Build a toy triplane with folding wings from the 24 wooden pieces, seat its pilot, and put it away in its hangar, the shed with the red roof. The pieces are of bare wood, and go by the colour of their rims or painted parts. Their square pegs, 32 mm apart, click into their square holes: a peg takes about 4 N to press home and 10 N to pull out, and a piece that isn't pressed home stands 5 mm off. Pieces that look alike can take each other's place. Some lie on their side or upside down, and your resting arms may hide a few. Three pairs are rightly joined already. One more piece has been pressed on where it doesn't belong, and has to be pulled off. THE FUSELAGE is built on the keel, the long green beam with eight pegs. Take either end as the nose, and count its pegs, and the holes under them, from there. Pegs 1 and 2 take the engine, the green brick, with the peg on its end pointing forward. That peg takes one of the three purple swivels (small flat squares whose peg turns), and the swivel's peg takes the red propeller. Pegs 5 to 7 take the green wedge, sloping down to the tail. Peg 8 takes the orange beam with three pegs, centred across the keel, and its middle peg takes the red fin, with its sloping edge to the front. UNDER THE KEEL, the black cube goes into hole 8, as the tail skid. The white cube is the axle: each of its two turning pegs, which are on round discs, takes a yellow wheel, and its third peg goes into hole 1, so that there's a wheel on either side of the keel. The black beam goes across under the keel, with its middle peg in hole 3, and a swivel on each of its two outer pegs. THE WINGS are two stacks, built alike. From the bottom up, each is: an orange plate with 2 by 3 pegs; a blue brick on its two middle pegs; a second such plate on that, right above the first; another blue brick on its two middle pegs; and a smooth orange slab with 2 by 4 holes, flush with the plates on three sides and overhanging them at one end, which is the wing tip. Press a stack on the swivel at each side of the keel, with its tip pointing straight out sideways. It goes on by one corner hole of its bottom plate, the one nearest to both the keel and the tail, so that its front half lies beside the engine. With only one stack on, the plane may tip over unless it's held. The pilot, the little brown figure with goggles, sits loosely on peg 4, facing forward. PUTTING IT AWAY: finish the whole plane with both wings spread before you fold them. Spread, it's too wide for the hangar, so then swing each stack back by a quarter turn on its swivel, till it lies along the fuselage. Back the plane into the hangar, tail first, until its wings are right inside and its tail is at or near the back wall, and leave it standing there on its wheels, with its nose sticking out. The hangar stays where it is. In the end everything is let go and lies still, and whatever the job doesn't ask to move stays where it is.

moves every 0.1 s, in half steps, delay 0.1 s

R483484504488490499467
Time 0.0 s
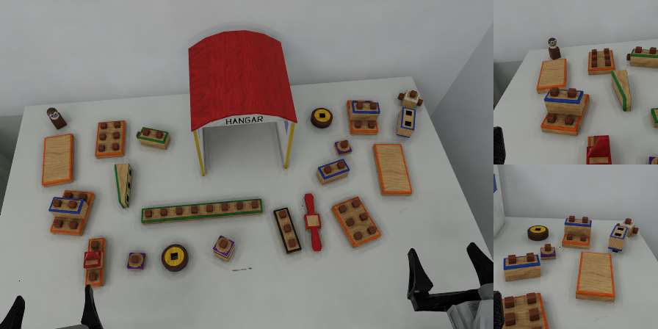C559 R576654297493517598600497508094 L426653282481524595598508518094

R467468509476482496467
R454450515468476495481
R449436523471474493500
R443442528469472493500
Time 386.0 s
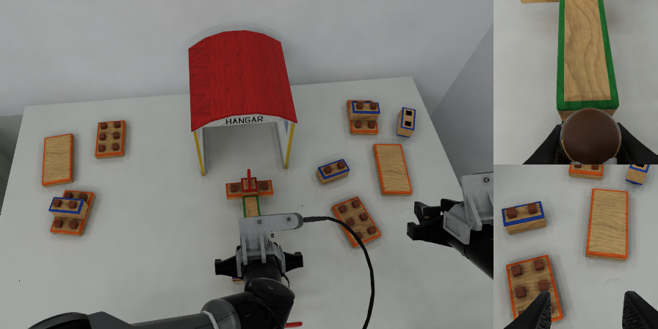C559 R573648313493569572600501509046 L502678307496578562600498508027

R524484581498516500510 L498504498498500500510
R525488591498518500500 L498504498
R525494591498516500500
R525496591498516500500
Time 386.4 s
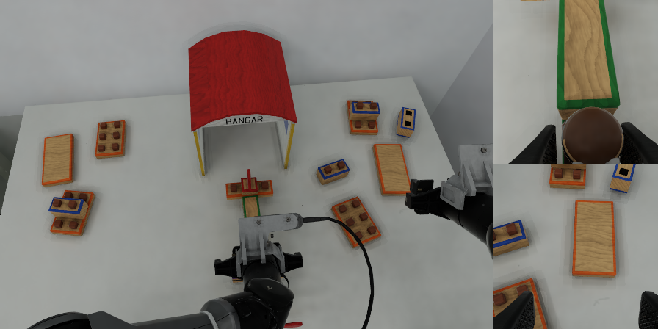C559 R576648325499572570600501500060 L502678307497579562600498508037

R517494564500510498500
R518498562500510498500 L501482486
R521502569500512498500 L503464476502498500500
R525506583500512498500 L504448466
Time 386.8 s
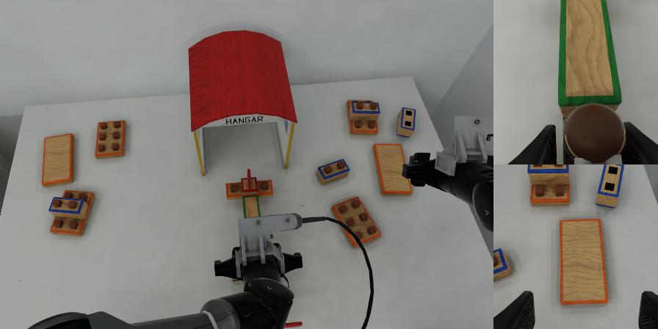C559 R579650336504573568600501493060 L501678306496579561600498509037

R518500560502508498500 L503454476
R518504558504508498500 L503450472
R519508564504508498500 L506442466
R524512577502512498500 L507434456
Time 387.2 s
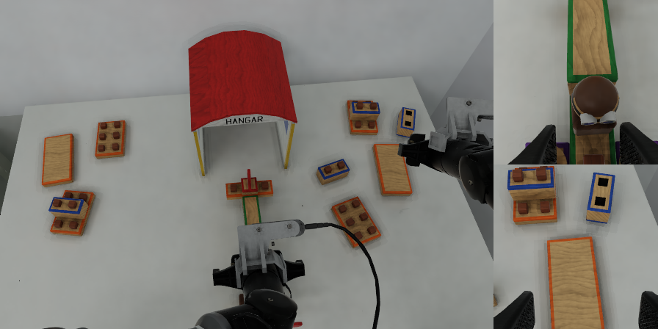C559 R582654347508575566599501487060 L501673301495579561600499510037

R518502556504508498500 L507448469
R518504554504508498500 L506468485
R520510558504506498500 L504482496
R523516571504508498500 L506486501
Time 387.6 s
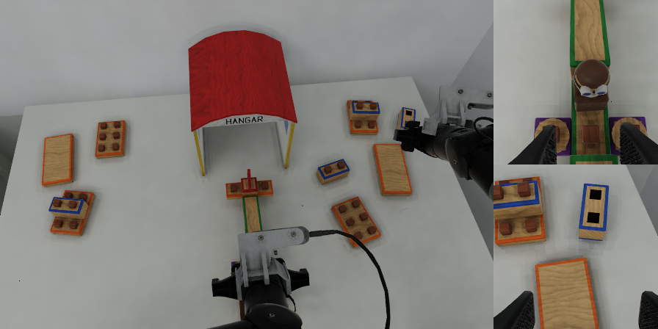C559 R585660357511576564598501482060 L501667296495579561599499510037

R517504550504506496500 L506486501
R517506548504506496500 L506488501
R518510554506506499500 L504492500
R522516561506506499500 L502496500
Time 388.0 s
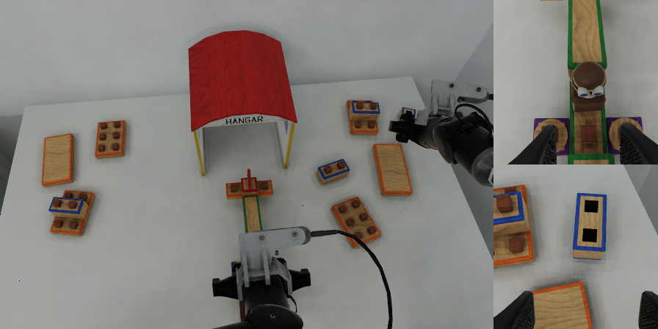C559 R587667366514577562598501478060 L502665296496579562600498510037

R517504544506506499500
R516496536506504497500
R515490532506504497500
R515488532506504497500
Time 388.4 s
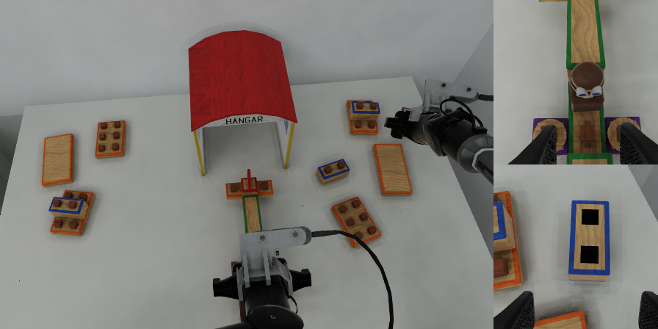C559 R589676373515578561597501475060 L502665296496578562600498509037

R513484528506504497500
R512478521508502497500
R510472519508502497500
R510468517508502497500
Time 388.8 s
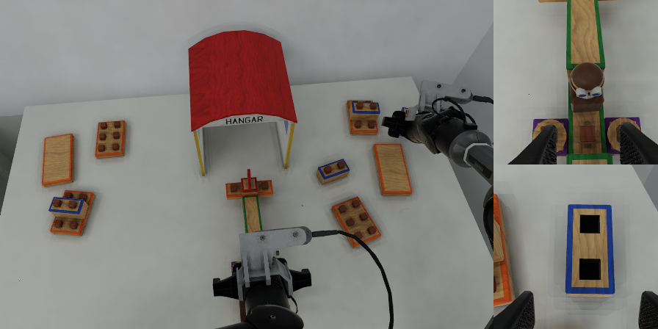C559 R590681376516578560596501473060 L502665296496578562600498509037

R510466517506502497500
R510466517506502497500
R510466517506502497500
R509464511506502497500
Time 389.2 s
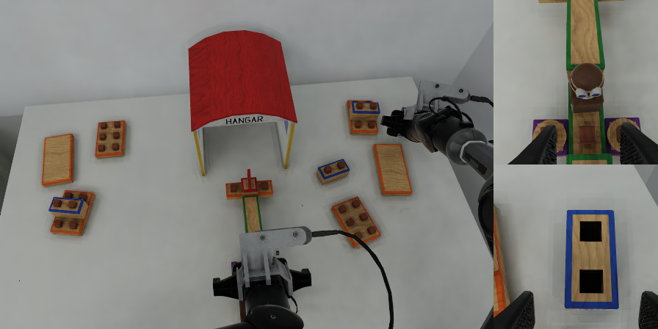C559 R591683379516578560596502472060 L502665296496578562600498509037

R509458507508502497500
R508454505508500497500
R508452505509500495500
R506454503507500495500
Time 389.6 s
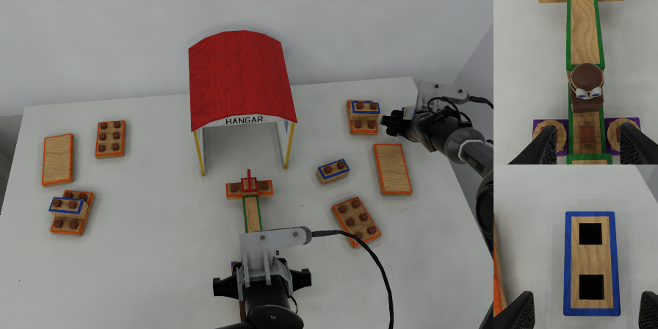C559 R591684379516578560596502472060 L502665296496578562600498509037

R506454503506500497500
R506456503506500497500
R504464500
R504480500
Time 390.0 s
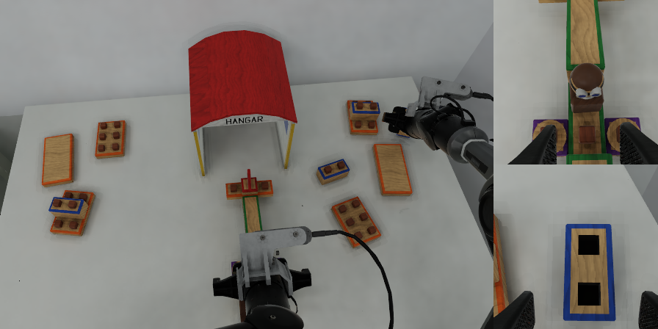C559 R592680380516577562596502473060 L502665296496578562600498509037

R502492498
hold
hold
hold
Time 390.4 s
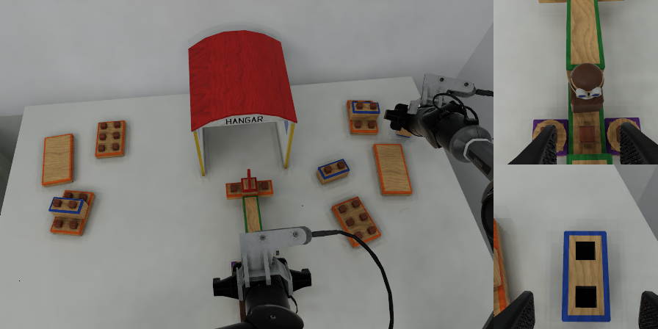C559 R592678380517576563596501472060 L502665296496578562600498509037

hold
R505514513
R508526523
R509530525
R506538523
R504534521
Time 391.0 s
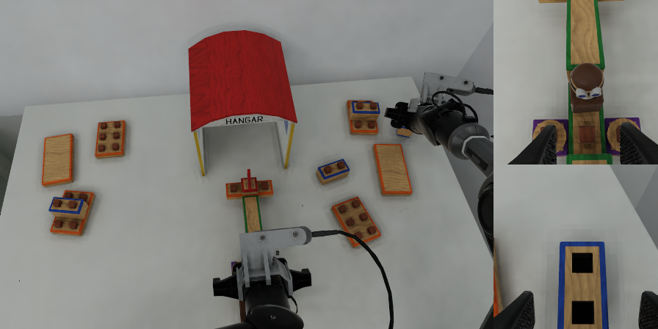C559 R593680382518576562596501472060 L502665296496578562600498509037

R502528520
R502524520
R500522518
R499518514
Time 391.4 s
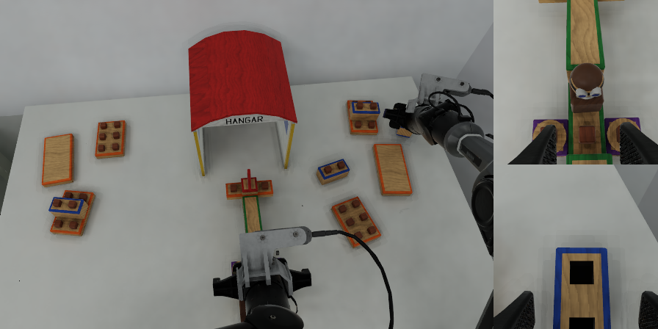C559 R594684385518576562596500472060 L502665296496578562600498509037

R499518512
R501518514
R501518514
R499514510
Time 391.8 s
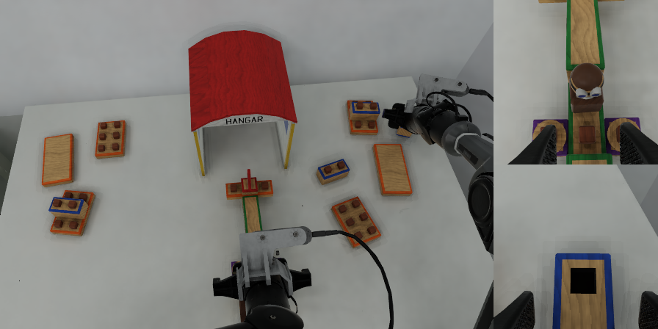C559 R595686386518576562596500472060 L502665296496578562600498509037

R499510508
R497508506
R497506506
R498506504
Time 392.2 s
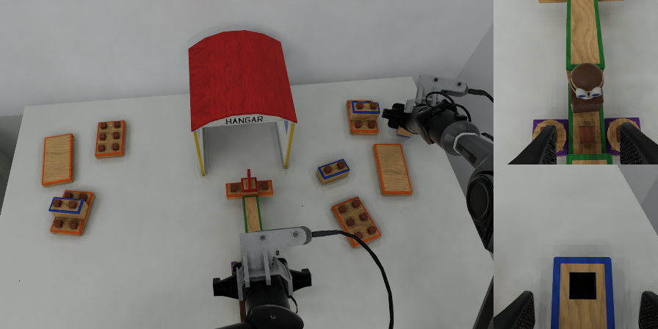C559 R595686387518576562596500472060 L502665296496578562600498509037

R497506506
R498506504
R498504502
hold
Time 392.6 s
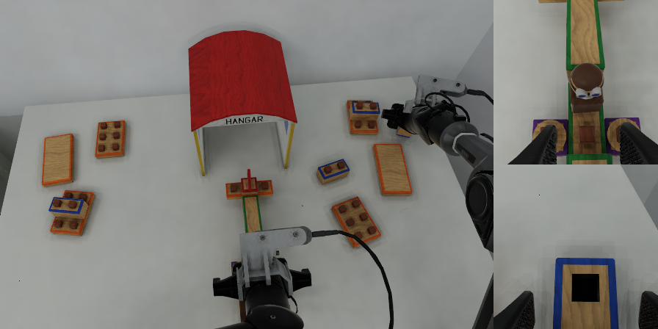C559 R595687387517576562596501472060 L502665296496578562600498509037

hold
hold
R500502500498502500460
R500500500498500500460
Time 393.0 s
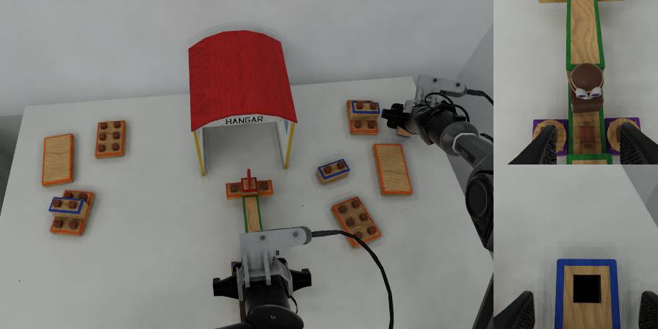C559 R594687388517576563596501472054 L502665296496578562600498509037

R500500500498500498460
R500502496498500498469
R500502496498502500469
R498502498498502500469
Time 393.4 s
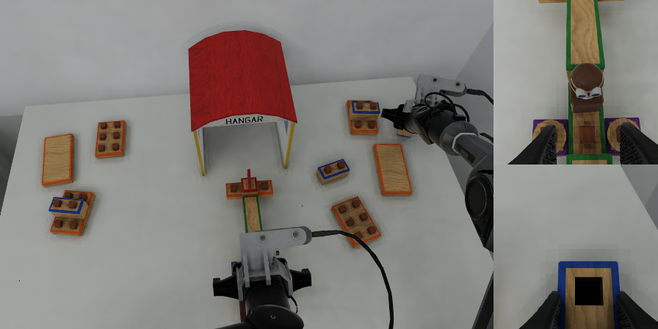C559 R595687388517576563596501472031 L502665296496578562600498509037

hold
hold
hold
hold
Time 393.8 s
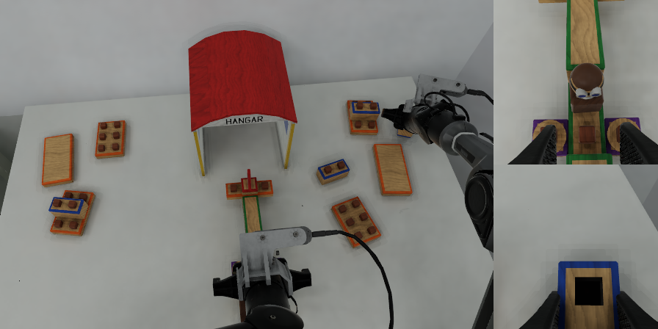C559 R595687388518576562596501471031 L502665296496578562600498509037

R495476489500500502490 L499500530498502484540
R492452481498502504490 L496500560497504470540
R494454483 L496500554497504474530
R479456466497504510490 L494496554499506472511
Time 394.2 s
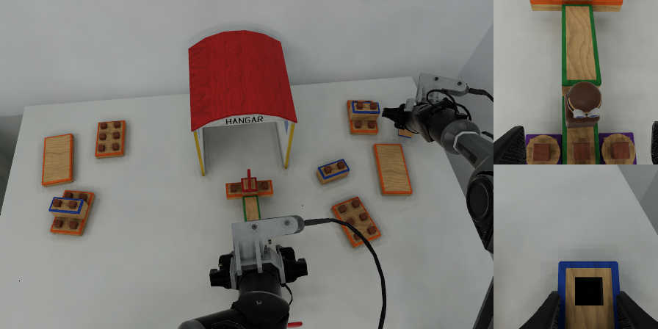C559 R594685386518578561596501470031 L501665301503579561599489509074

R465460450497504514490 L494490554500510466500
R465468448497504514490 L495490548499508468500
R458474441494504517490 L493484546501508468500
R453480435494506519490 L496478542504510466500
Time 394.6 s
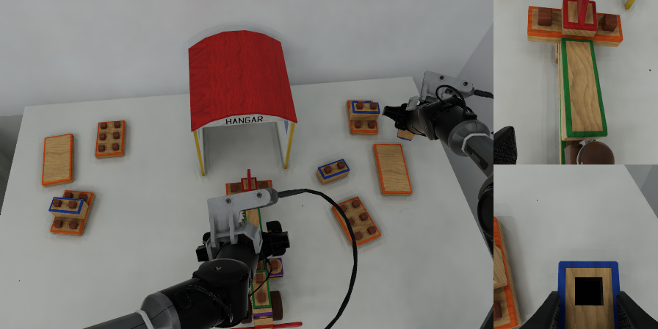C559 R590679379515580558594506467031 L498664310515578561597475508081

R449482428492508521490 L496474542506510462500
R445482428493508525490 L494466540508510461500
R443482428493510527490 L492462537508510461500
R443484430493510529490 L490458533508510459500
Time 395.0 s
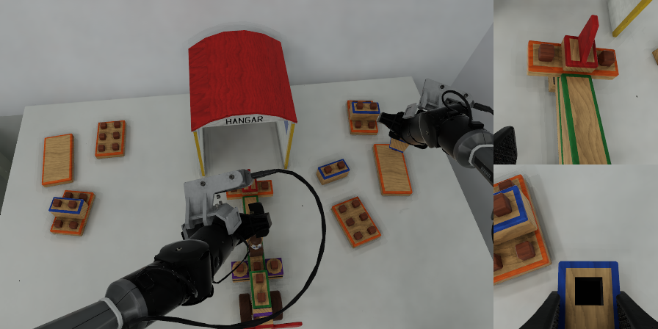C559 R582674368508584554592515463031 L494661318528572564592461503081

R441484429493510529490 L489450529512510459500
R439484431493512531490 L487442527515512457500
R442488436491510529490 L490440523516512459500
R442488440490512533490 L486432517521512458500
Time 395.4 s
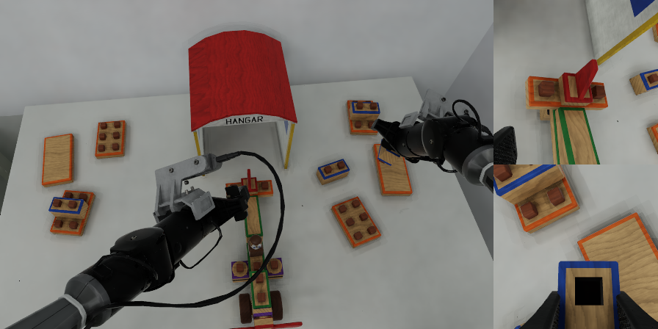C559 R573669357498586552586527457031 L488655323541563567585447498081

R438486439490512537490 L481422512523512456500
R445490448490510533490 L485426510522512458500
R443490452490510533490 L483418504525512456500
R439488453490510535490 L480410498529512457500
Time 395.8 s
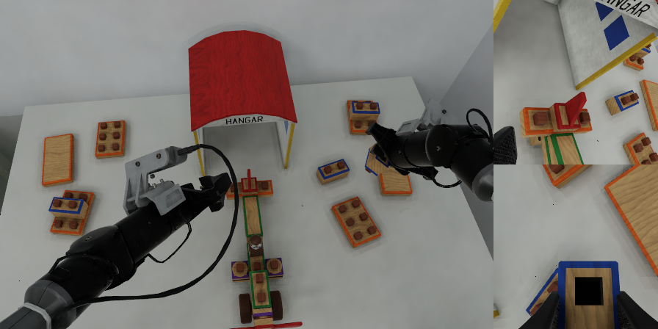C559 R564664349487586550578540452031 L482648325551550570577437489081

R448492460491510531490 L484414496526510459500
R445492464488510535490 L481408490528512459500
R441490466486510537490 L476402483532512459500
R447494470487508533490 L480406484530512461500
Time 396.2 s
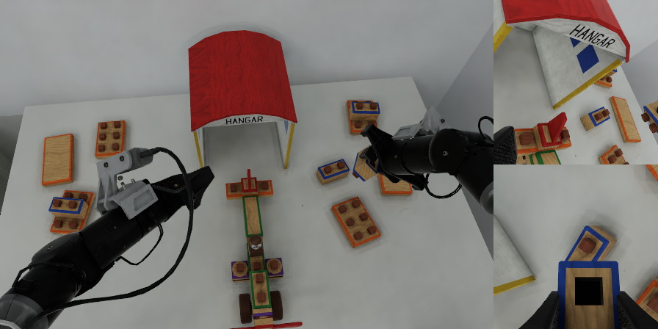C559 R556660343476584548569550448031 L476640324559535573568430478081

R445492472486506535490 L478404478534510461500
R438490473486506537490 L473398469536510460500
R442492476486506535490 L475402471536510462500
R432486477484504539490 L488420481528508467500
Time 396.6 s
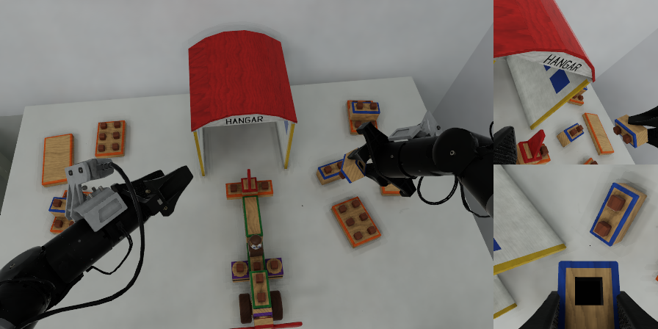C559 R548655339464581546558559443031 L470631320565518574560428466081

R424480478481504544490 L497438492519506472500
R439488484482504534490 L500450500513502475500
R433480487482502536490 L500454504511502475500
R425472488482500540490 L500454504511500475500
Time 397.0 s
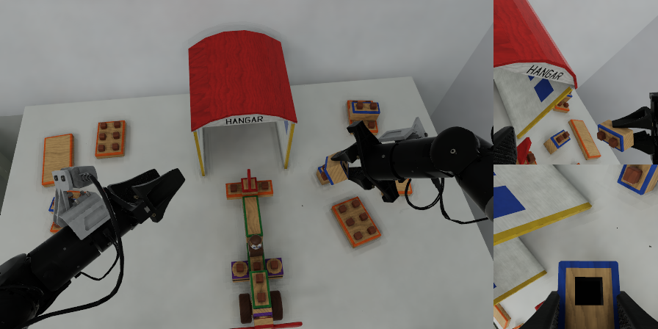C559 R539652336451576542547564439031 L469627318567513573557428460081

R433476491484500537490 L499454506511500475500
R427476490482498538490 L499458506508500477500
R419474489480496540490 L497466506506500481500
R426480492480496536490 L497478506503500486500
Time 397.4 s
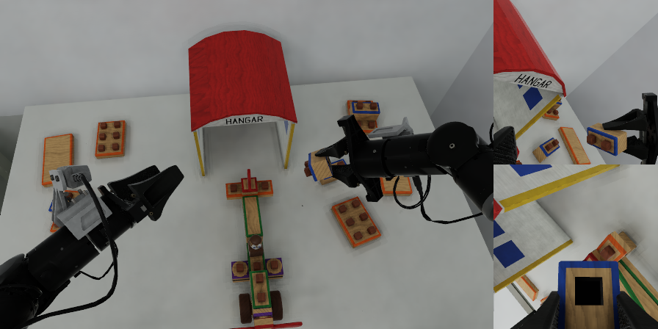C559 R530646335440570539537568437031 L469624318568507573553426457081

R421478490478494538490 L497486506501498490500
R415476489476492542490 L500492504
R423476490476492538490 L500494502
R417472487476490540490
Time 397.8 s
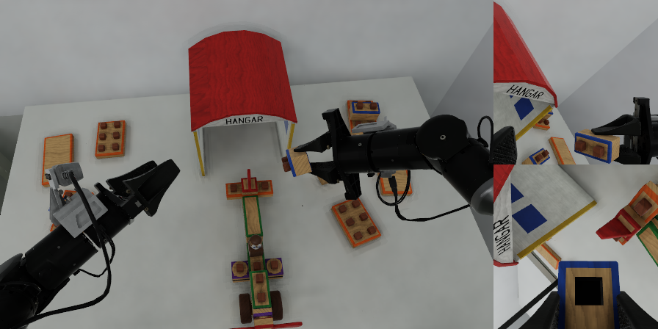C559 R519641334429562533529569433031 L469622319568502574549424457081

R411468485476488540490
R419470485476488538490
R415466483474486539490
R410462480474486541490
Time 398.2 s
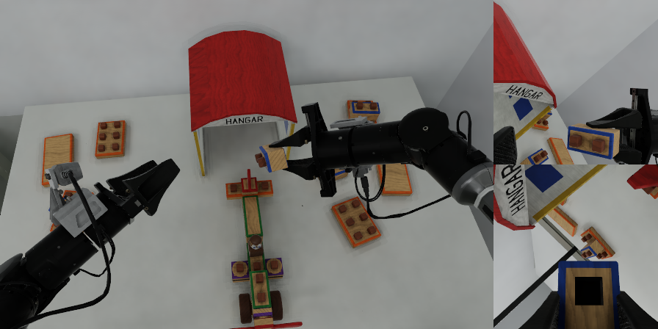C559 R508636332419553526522568430031 L469622319568502573549424457081

R418464481474486537490
R414460479474484539490
R416458477474482539490
R420458480474484539490
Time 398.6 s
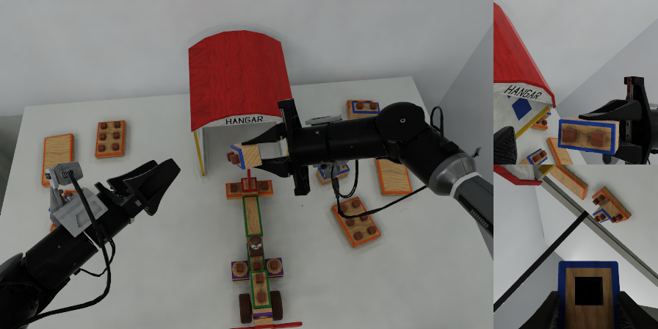C559 R497632331412543517518565426031 L469622319568502573549424457081

R442466482479488532490
R450468483481488528490
R452468483481488526490
R454468483481486526490
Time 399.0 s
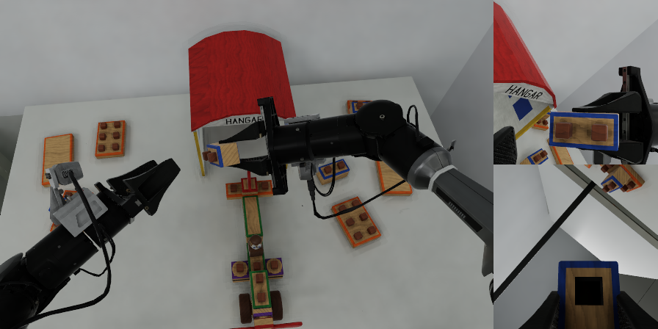C559 R489629330407536511515563424031 L469622319568502574549424457081

R457470483481488526490
R462472482483488524490
R467472485483490524490
R470470483485490525490
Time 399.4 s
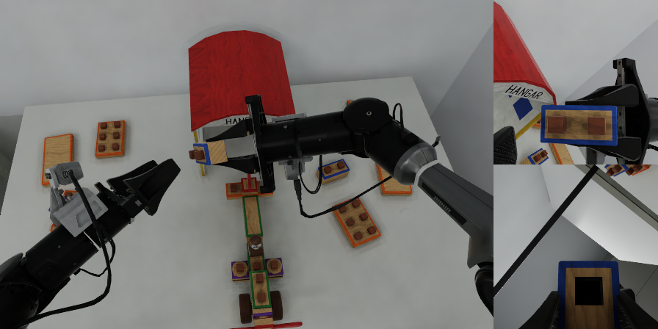C559 R484628329406532508514561422031 L469622319568502573549424457081

R472470483486490523490
R472468483486488523490
R474470483486488521490
R480472484486490521490
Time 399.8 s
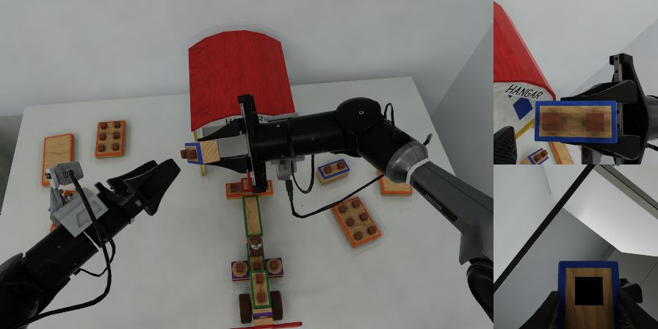C559 R481627329405529506514560421031 L469622319568502573549424457081

R485474486486492519490
R487474487488492519490
R490474485488492519490
R490476485488492519490
R490476485488492517490
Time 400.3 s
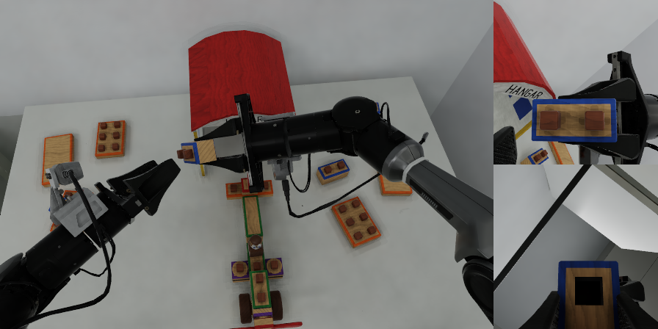C559 R480627329404528504514559421031 L469622319568502573549424457081

R491478487490494515490
R493482491493496511490
R496486498497498510490
R498492498
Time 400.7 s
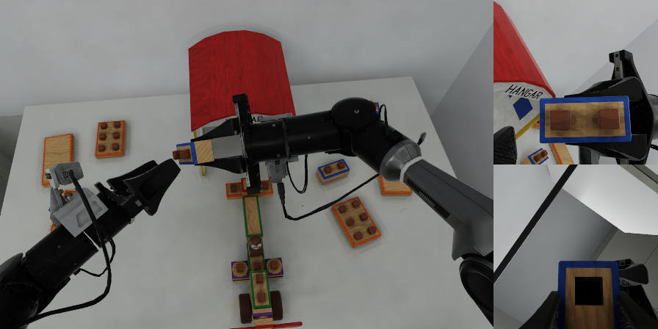C559 R479625327403523501513557419031 L469622319568502573549424457081

hold
hold
hold
hold
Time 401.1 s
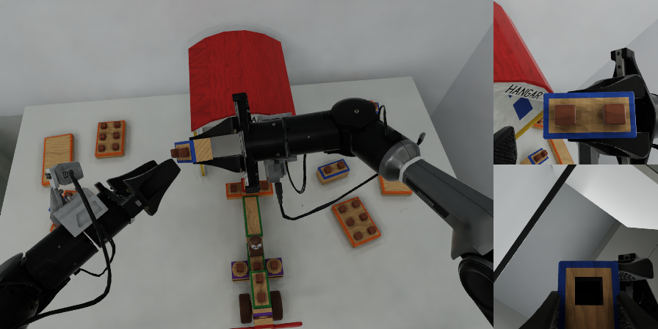C559 R479624327402521500512557419031 L469622319568502573549424457081

L515498514502500502512
L526496525504500502512
L527498527504500502506
L521502530
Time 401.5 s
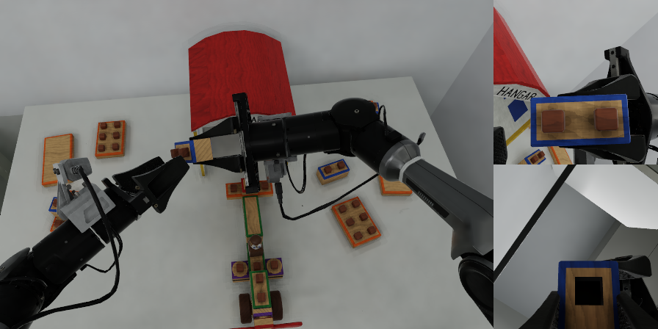C559 R479624327402521500512557419031 L472621320569502572549425455092

L517504528
L513504526
L512504521
L510502519
